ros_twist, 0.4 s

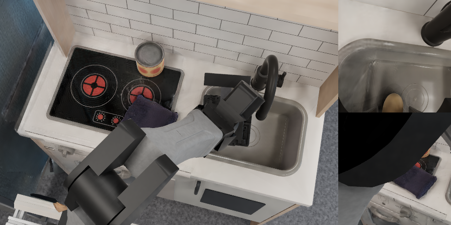R 376 -238 -43, 49 -13 -86, 7 -98 20, 52. Camera 61 -181 874, 34 9 -94, 25 -97 0

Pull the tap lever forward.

twist: {linear: {x: -0.007, y: 0.009, z: 0.060}, angular: {x: -0.05, y: -0.05, z: 0.00}}
gripper: {position: 0.049}
